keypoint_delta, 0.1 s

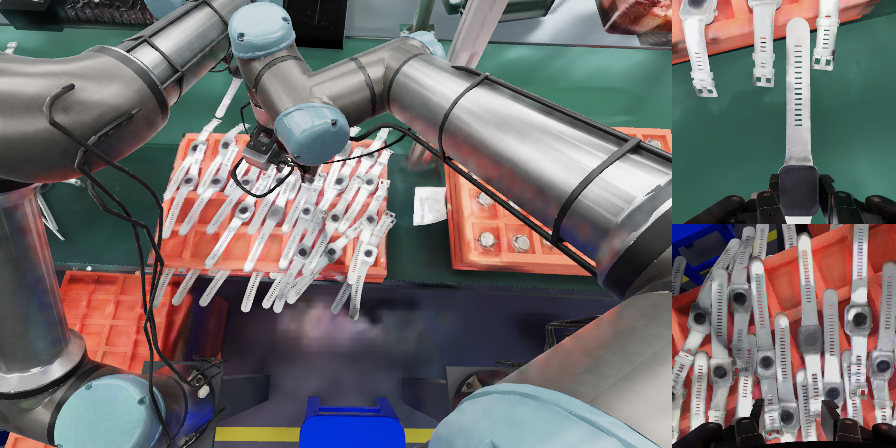R -86 591 362, 1 100 -1, -90 1 44, 50. L -246 652 696, 0 100 0, -96 0 28, 35. Camera 755, 0 92 39, 100 0 0

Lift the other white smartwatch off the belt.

R500498500496503503488497507 L495496499542500486475499506
